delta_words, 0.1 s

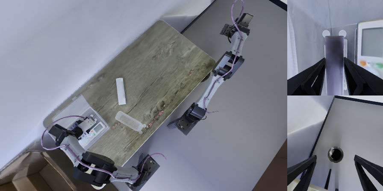R 613 867 695, 31 76 57, 88 0 -47, 88. L -366 939 66, 8 89 46, 66 29 -69, 42. Camera 990, 0 96 27, 100 0 0

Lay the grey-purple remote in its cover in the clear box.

R right 0 close 1 L right 11 down 8 away 1 tipaway 1 tipright 3 close 12
